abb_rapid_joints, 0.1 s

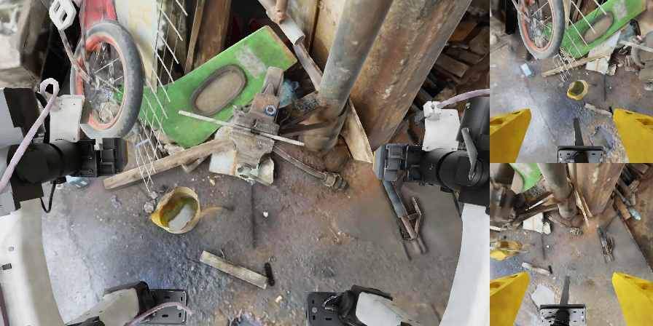R joints -14 77 97 -84 -5 -11, 274 -300 707, 46 -1 -89, -2 -100 0, 94. L joints 13 77 99 -83 7 10, 279 296 719, 50 -1 -87, 2 -100 2, 94. Camera 50 7 1269, 36 1 -93, 2 -100 0
T_ROB_R: MoveAbsJ [-13.7,76.9,97.3,-83.8,-5.1,-10.9], vmax, fine, tool0;
T_ROB_R: g_MoveTo 94.0;
T_ROB_L: MoveAbsJ [13.0,77.0,98.8,-82.8,7.1,10.4], vmax, fine, tool0;
T_ROB_L: g_MoveTo 94.0;

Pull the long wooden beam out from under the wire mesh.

T_ROB_L: MoveAbsJ [12.0,75.3,94.1,-79.3,7.0,9.7], vmax, fine, tool0;
T_ROB_L: g_MoveTo 80.3;
